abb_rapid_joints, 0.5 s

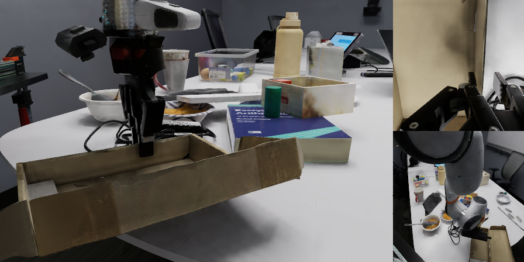R joints -32 37 7 -135 -16 171 -37, 443 -176 35, 0 2 -100, -42 91 2, 28. Camera 505 -665 210, 4 95 -30, 100 -4 0
MoveAbsJ [-32.0,36.7,6.7,-135.0,-15.6,171.1,-37.1], vmax, fine, tool0;
g_MoveTo 28.4;

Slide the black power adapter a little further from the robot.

MoveAbsJ [-30.9,37.1,5.4,-134.6,-17.5,171.6,-36.0], vmax, fine, tool0;
